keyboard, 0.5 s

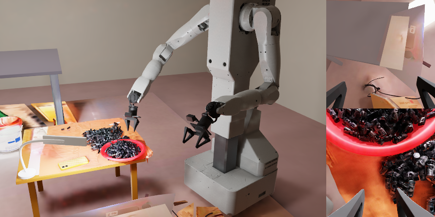R -210 804 1797, -8 89 -46, -98 2 20, 39. L 133 648 1287, -57 63 -53, -59 13 80, 89. Base. Camera 885, 0 34 94, 100 0 0

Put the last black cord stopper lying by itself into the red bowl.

R> a26 f5 w57 q10 j1 z6
